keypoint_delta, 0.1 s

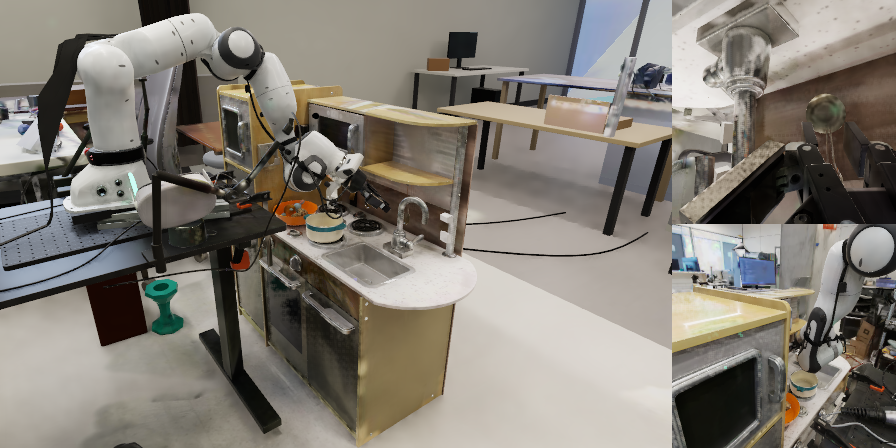R 160 521 1344, 74 67 4, -5 -1 100, 26. Camera 718, 0 40 92, 100 0 0

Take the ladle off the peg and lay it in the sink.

R514515509510489502508490502
